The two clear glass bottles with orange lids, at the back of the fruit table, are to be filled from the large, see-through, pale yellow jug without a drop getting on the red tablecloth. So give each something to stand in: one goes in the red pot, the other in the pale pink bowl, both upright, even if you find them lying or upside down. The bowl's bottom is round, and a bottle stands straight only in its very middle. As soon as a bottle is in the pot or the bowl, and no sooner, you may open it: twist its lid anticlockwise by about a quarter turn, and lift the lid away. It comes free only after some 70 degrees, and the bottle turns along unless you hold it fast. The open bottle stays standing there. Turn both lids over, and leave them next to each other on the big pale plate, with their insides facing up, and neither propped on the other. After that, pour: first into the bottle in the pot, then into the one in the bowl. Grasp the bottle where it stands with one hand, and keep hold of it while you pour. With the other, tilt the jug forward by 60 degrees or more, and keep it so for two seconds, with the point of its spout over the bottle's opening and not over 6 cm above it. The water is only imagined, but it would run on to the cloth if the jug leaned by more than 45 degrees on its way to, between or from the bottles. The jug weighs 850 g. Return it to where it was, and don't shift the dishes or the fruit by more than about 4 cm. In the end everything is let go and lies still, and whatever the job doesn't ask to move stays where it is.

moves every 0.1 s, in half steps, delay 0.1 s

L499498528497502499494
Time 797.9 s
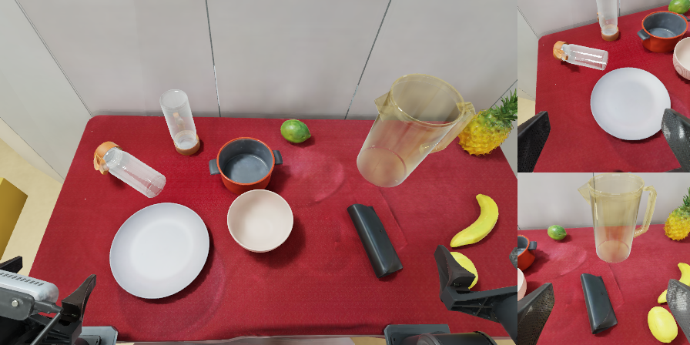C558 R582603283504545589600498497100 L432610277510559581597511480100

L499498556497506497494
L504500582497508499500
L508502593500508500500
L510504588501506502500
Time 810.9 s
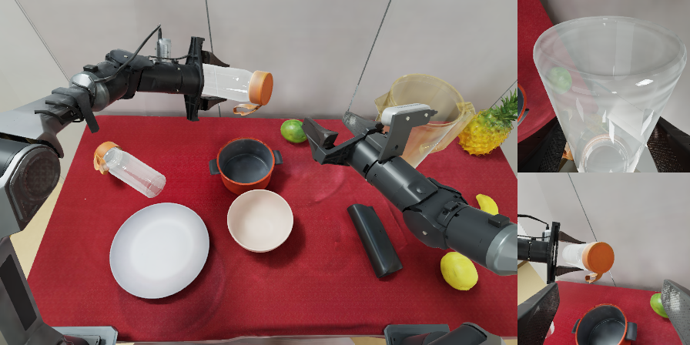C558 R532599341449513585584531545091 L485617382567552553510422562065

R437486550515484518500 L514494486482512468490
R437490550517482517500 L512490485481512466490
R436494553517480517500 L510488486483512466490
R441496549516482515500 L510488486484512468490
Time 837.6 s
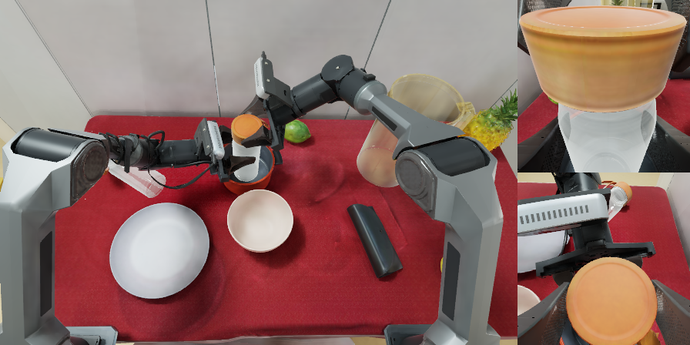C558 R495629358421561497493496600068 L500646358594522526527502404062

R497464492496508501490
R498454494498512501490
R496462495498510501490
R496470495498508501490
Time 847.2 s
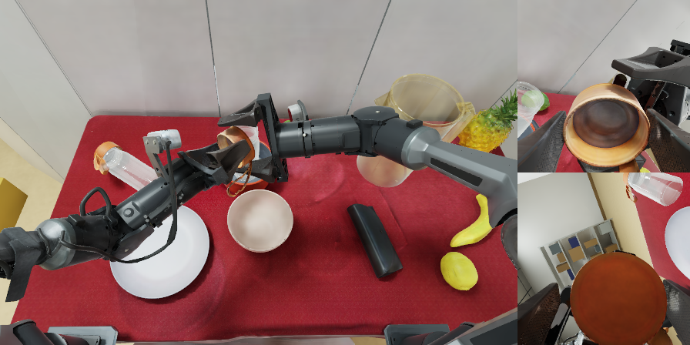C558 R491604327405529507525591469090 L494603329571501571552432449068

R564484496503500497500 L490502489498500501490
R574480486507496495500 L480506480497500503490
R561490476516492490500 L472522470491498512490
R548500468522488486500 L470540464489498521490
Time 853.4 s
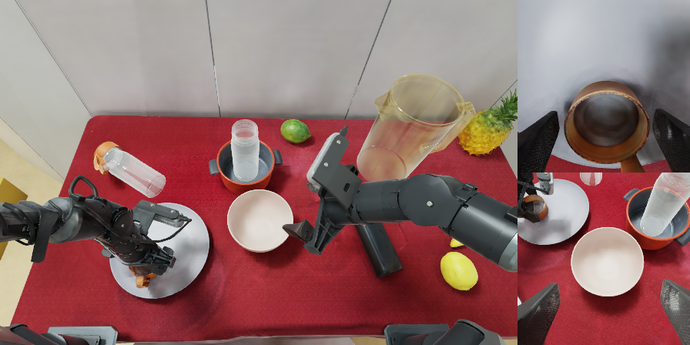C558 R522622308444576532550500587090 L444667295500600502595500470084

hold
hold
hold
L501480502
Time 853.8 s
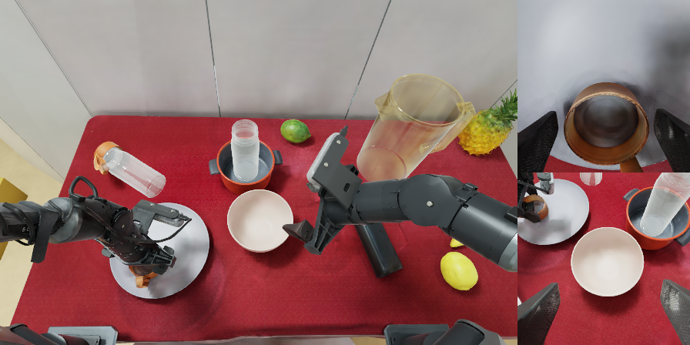C558 R522622308444576532550500587090 L444667296501600503596500471085

L499462504500498500500
L497444510497492499508
L495436517497488499508
L490442531495478498505
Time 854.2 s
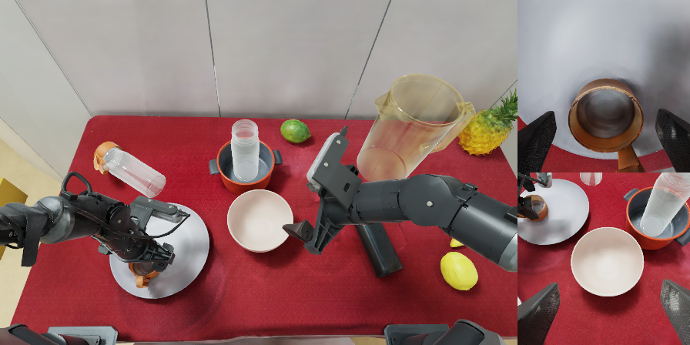C558 R522622308444576532550500587090 L444662296501600502596500472091

L488450543495470493500
L483464553493462492500
L481474558492458490500
L477482559490458491500
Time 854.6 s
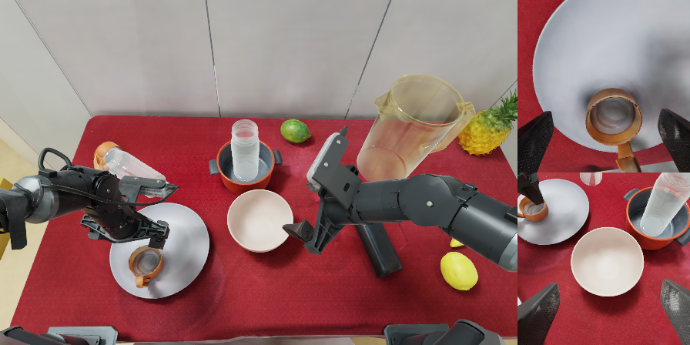C558 R522622308444576532550500587090 L441655304503600501599497489093

L476484558490456489500
L474484558490456489500
L473486561489458487500
L471488561491458486500
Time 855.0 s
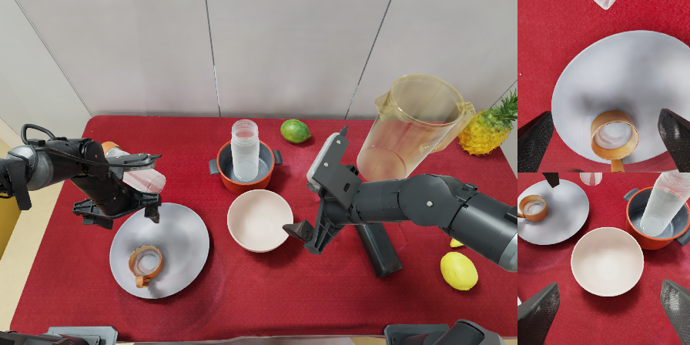C558 R522622308444576532550500587090 L437654314509600498599491514093

L471488561491458486500
L469488562493458486500
L468488565492458484500
L467490567492458484500
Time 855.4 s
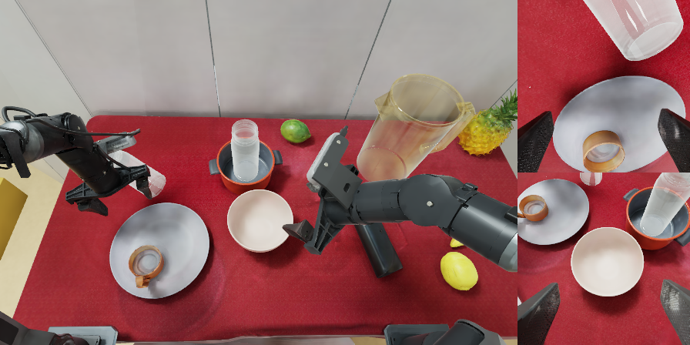C558 R522622308444576532550500587090 L432653324516599497592486537093

L465490568492458484500
L464490566494460483500
L464488566495462485500
L464488566496464484500
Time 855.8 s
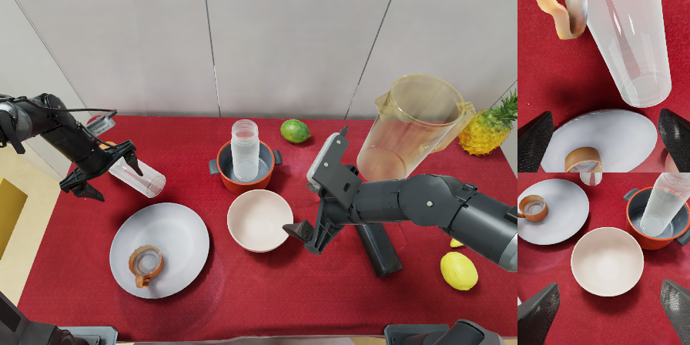C558 R522622308444576532550500587090 L425653336525597498579481558093

L469486560496466484500
L478488544497474486500
L481488537496480489500
L484488531497484491500
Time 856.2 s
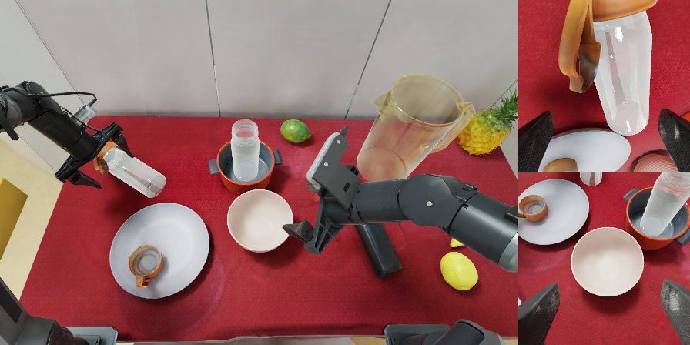C558 R522622308444576532550500587090 L420653345531595502566477571093

L485486529499484492500
L487486524499486492500
L490486520500490494500
L495488515498494494500
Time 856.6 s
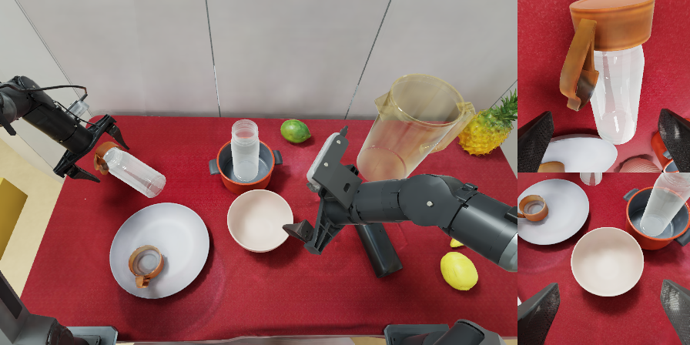C558 R522622308444576532550500587090 L417653350534594504559476577093

L496488512498494494500
L496488512500494494500
L495486515500492494500
L493486515501494496500
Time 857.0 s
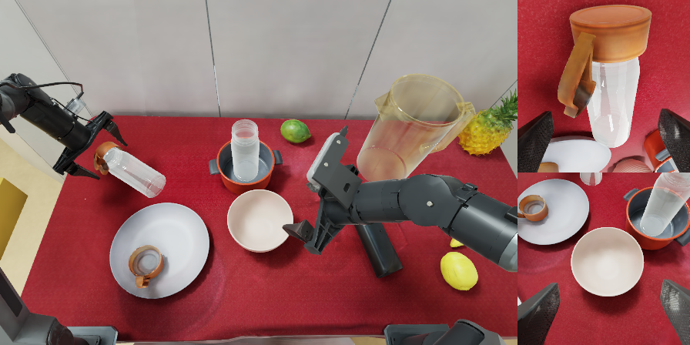C558 R522622308444576532550500587090 L416653352535593505555475580093

L495488510
L499488504
L501488502
L503488501
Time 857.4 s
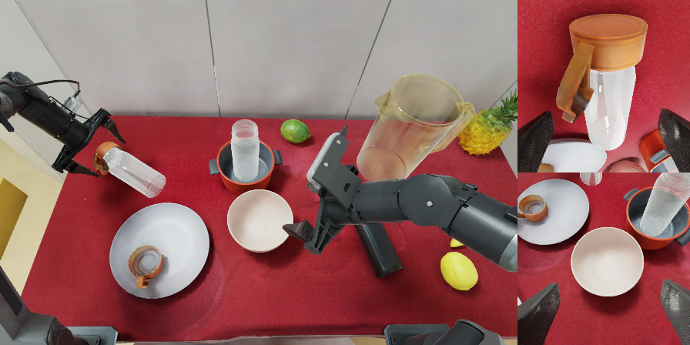C558 R522622308444576532550500587090 L415653353536593506553475581093

L503488501
L503488501
L501490502
L501494502
L500496500
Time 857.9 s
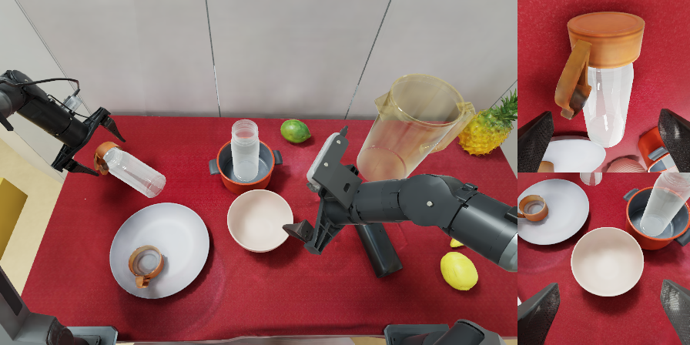C558 R522622308444576532550500587090 L415652354537593505553474581093

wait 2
L507514502
L512530504
L519550506
L525566504
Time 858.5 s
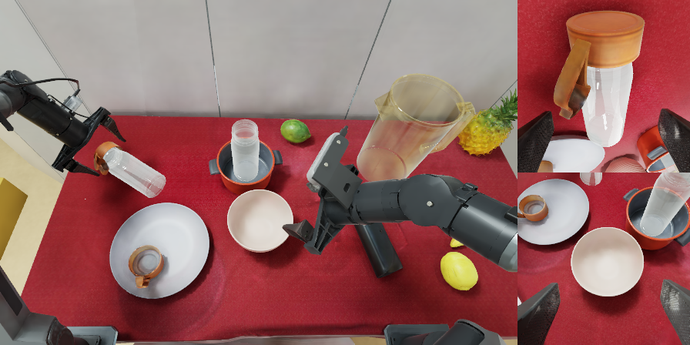C558 R522622308444576532550500587090 L415653354537593505552474581093

L527572505
L527570505
L519548506
L514538503
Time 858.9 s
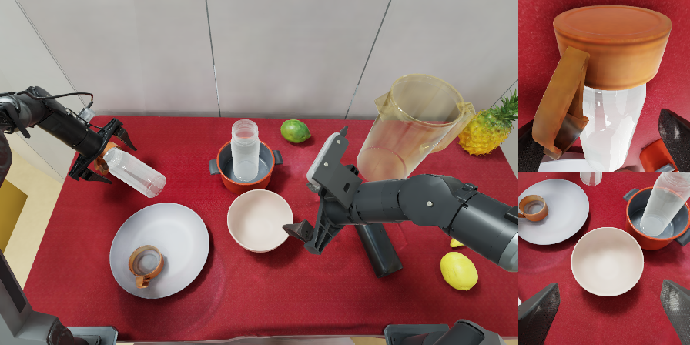C558 R522622308444576532550500587090 L419663354538593505551475582093

L512532504
L511528502
L511524500
L506518500
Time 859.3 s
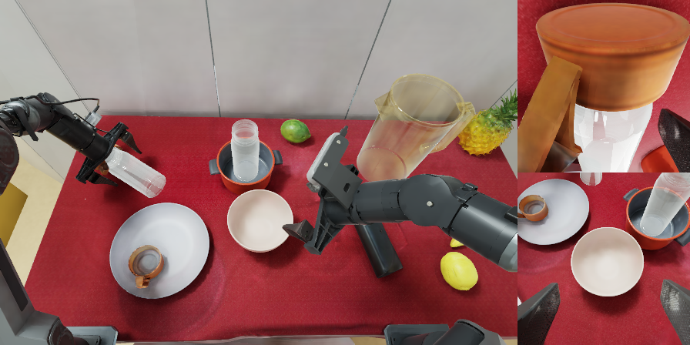C558 R522622308444576532550500587090 L421666355538593505551474582093

L504514499
L504512499501504502460
L504510499501504502460
L504510499501504502471
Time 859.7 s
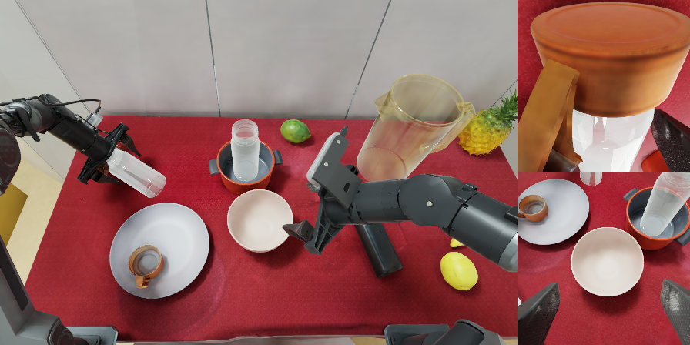C558 R522622308444576532550500587090 L421667355538593505551474582071

L504510499503502501490
L504508499503502501490
L504508499501504502490
L504498499
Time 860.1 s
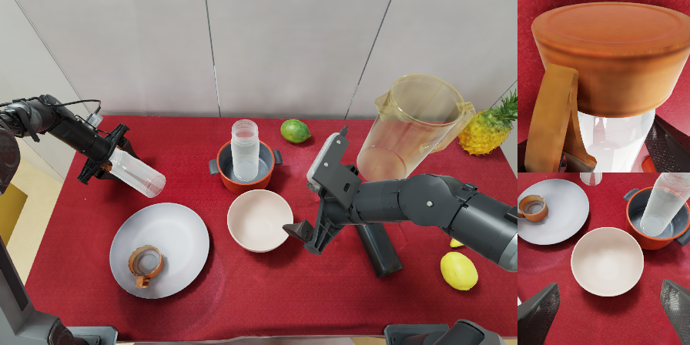C558 R522622308444576532550500587090 L421667355538592506551474582063

L504490499
L504476499
L504464499
L502462499
L498458501
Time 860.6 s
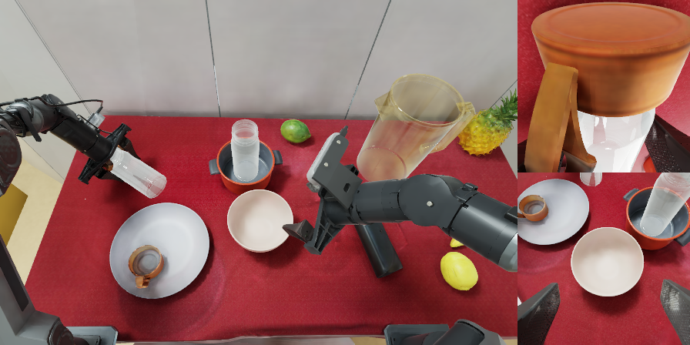C558 R522622308444576532550500587090 L422667355537593505553474581063

L496460501
L497464503
L496466506
L496466506
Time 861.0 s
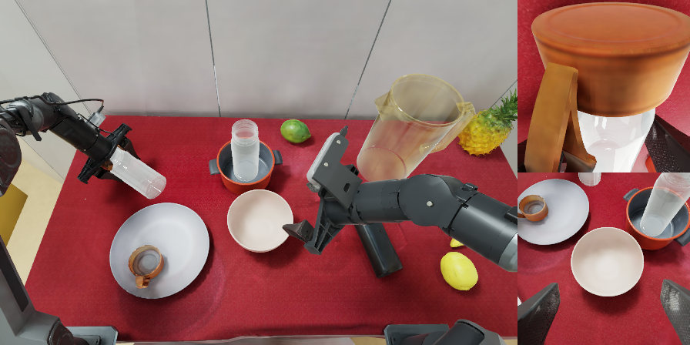C558 R522622308444576532550500587090 L422666354536593504554475580063

L496466506
L496466506
L496472506
L497482503
L498494501
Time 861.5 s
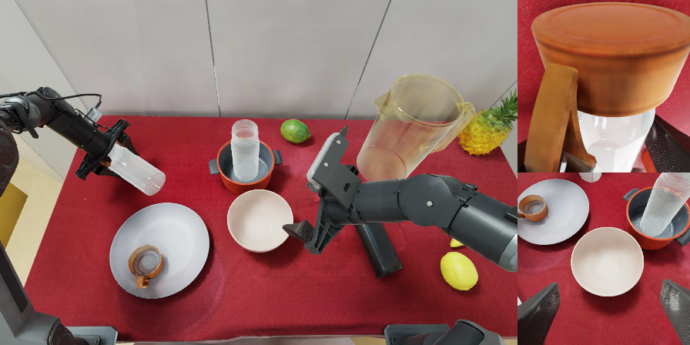C558 R522622308444576532550500587090 L422663355537593505554474580063

hold
hold
hold
L518484502506504506490
L536468504512510510490
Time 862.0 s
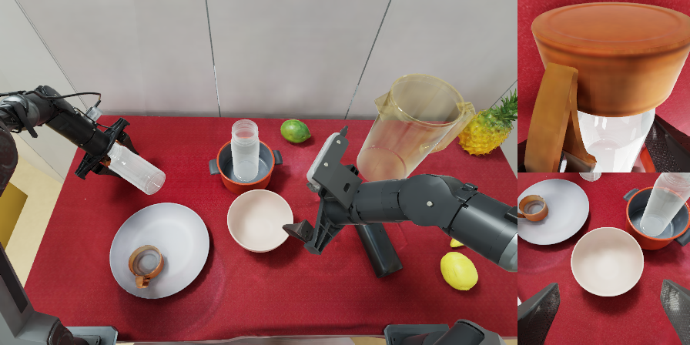C558 R522622308444576532550500587090 L422662355537593505554474580063

L558448502521516518490
L579440501527522522490
L584440497532524523490
L581442494533524522490
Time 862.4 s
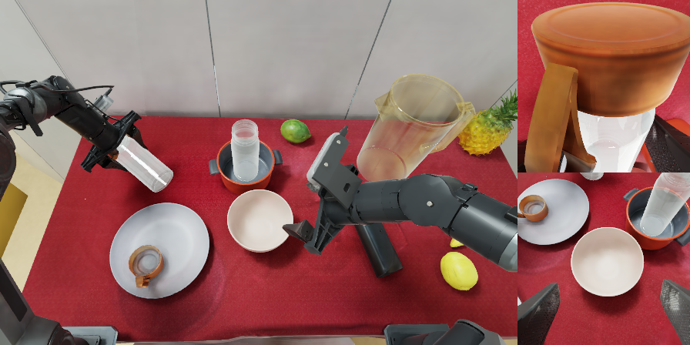C558 R522622308444576532550500587090 L431653354529595511564472572063

L572448493535522521490
L567452491537522521490
L562456490539522520490
L560458489540522517490
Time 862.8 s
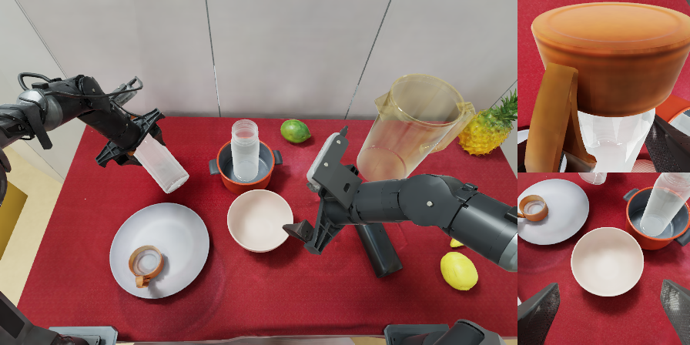C558 R522622308444576532550500587090 L444643351521595524576468557063

L554462491541522515490
L550462492543522514490
L549464495543524512490
L550466497545524512490
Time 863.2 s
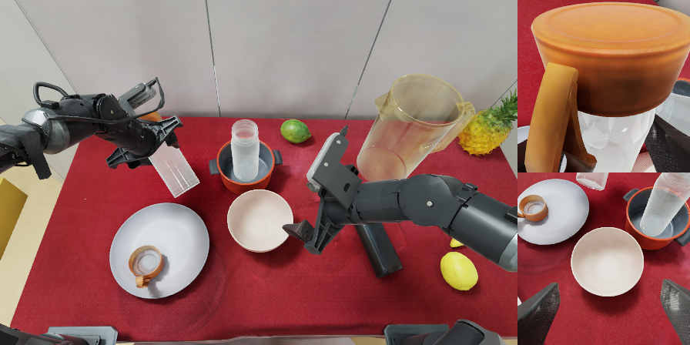C558 R522622308444576532550500587090 L453637347518590539585466540063

L548466498546526509490
L548466498545526507490
L549466499545528507490
L551464499546530505490
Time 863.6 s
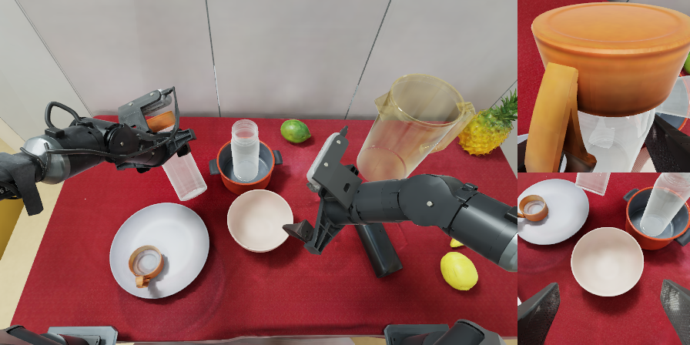C558 R522622308444576532550500587090 L460634344519582554592465520063

L552464498546532503490
L554464497545532501490
L558464496544534499490
L562462495544536499490
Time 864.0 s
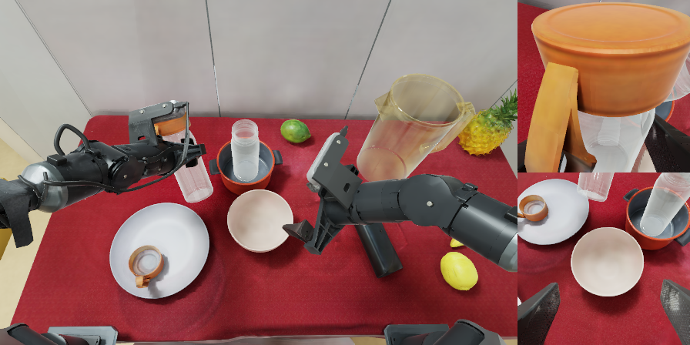C558 R522622308444576532550500587090 L466631342526572565594466499063

L565462491542538498490
L566462489542540498490
L567462484541540496490
L570460481538542495490
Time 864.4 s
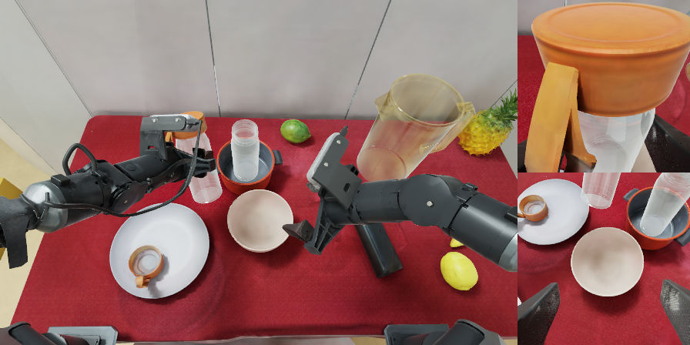C558 R522622308444576532550500587090 L473628339538560570592470475063

L573460478538542493490
L574462475536544493490
L576466470533546492490
L575470466531546491490
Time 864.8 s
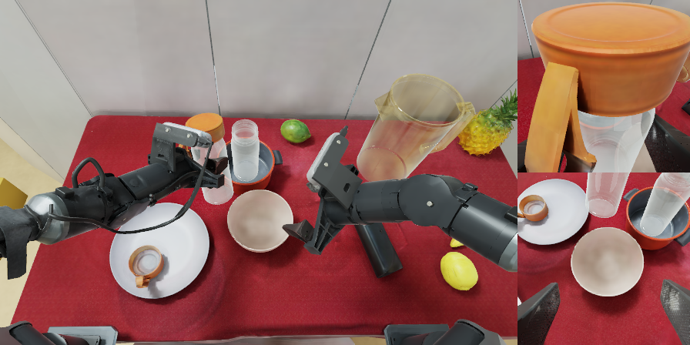C558 R522622308444576532550500587090 L482624336552549569585476453063

L576476462529548492490
L574482458524548491490
L571484455523550492490
L568488454520550491490
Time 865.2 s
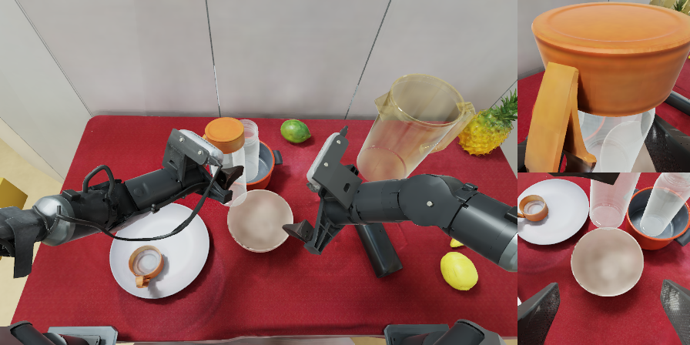C558 R522622308444576532550500587090 L491622331568541561571483432063

L564490453518548491490
L560490455518548491490
L544488469512534491490
L539486473511532490490
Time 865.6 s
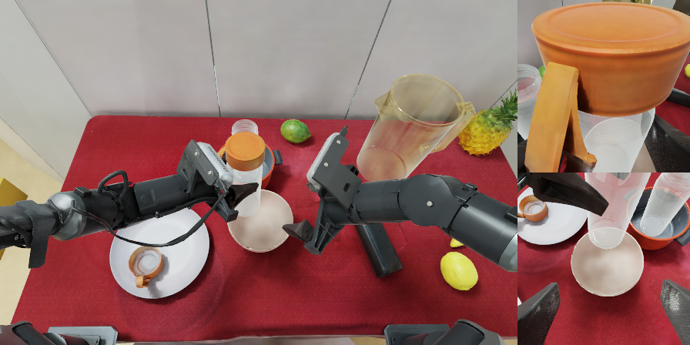C558 R522622308444576532550500587090 L499623325580537546553489416063

L537488474511532490490
L535488474509532490490
L533490473509530490490
L527490475507528491490
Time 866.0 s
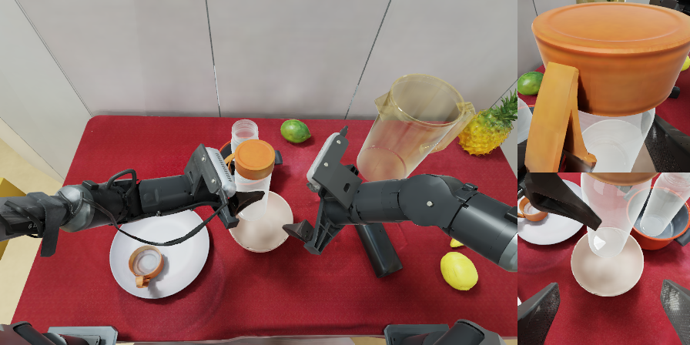C558 R522622308444576532550500587090 L503624322586535536541493409063

L525492476507526491490
L523492477507526491490
L522492479505522492490
L520490480503520490490
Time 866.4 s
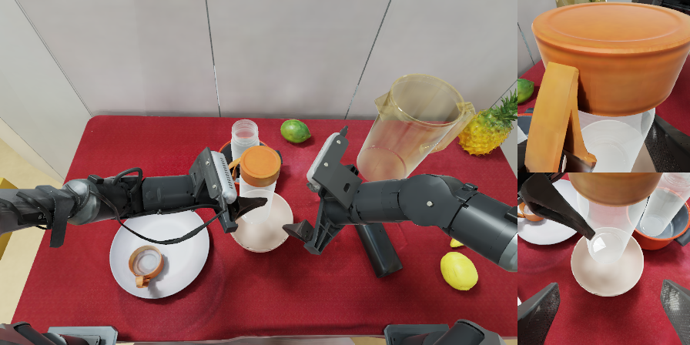C558 R522622308444576532550500587090 L505625320590535528531496405063

L518490481503520490490
L515490484503516490490
L512488487503512490490
L511488490500508489490
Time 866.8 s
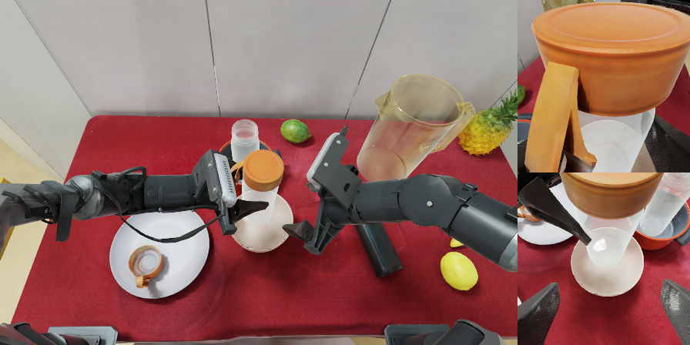C558 R522622308444576532550500587090 L506625318591535523525497403063

L512486491500508489490
L512486491500508489490
L512486491500506489490
L509488490501506491490
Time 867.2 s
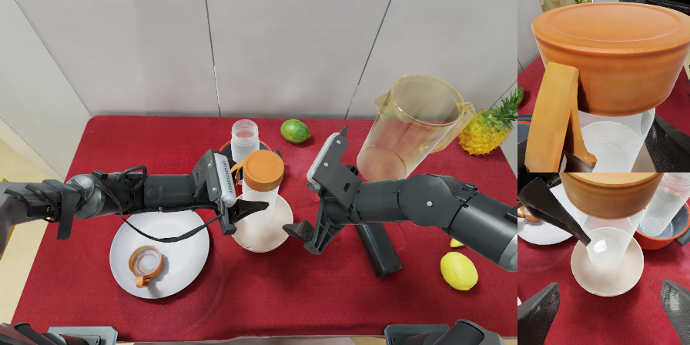C558 R522622308444576532550500587090 L506625318592533522524497403063

L506492494500504494490
L504496499
hold
hold
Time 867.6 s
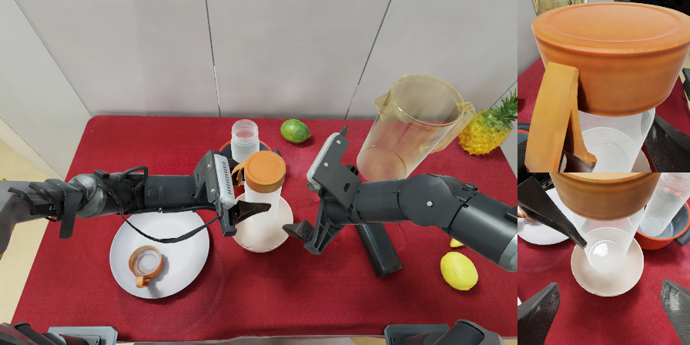C558 R522622308444576532550500587090 L507624317593531519521496402063

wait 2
L501516502501504502490
L501534502501510502490
R491496503 L500554500503516501490
R481494505 L499566496503522501490
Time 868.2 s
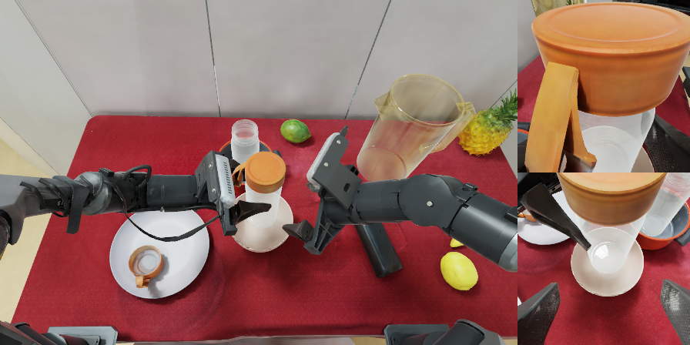C558 R522622308444576532549500587090 L508627318594530517519496402063

R464492517 L498568494503524501490
R457494528 L497562492503522501490
R460498529 L499548492503518501490
R465502526 L498540490502514499490
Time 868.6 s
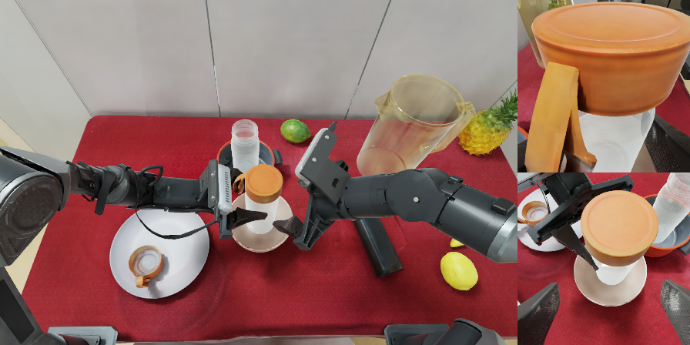C558 R517621310444576532549500587090 L507638318595531508509496400063

R470504522 L498532490502512499490
R473504518 L498528490502510499490
R478502516 L499524492503508501490
R485502512 L499514492500508500490
